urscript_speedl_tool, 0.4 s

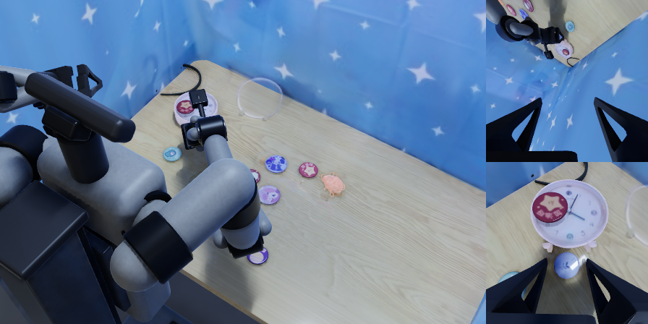R -110 1156 1019, -17 76 63, 96 0 26, 65. L -339 836 864, 41 65 65, -90 41 16, 90. Camera 1177, 0 78 62, 100 0 0

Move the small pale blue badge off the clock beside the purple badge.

speedl(in_tool([-0.010, 0.001, 0.009, 0.00, 0.00, 0.00]), a=5) # right
rq_move(70) # right
speedl(in_tool([0.000, 0.000, 0.000, 0.00, 0.00, 0.00]), a=5) # left
rq_move(1) # left
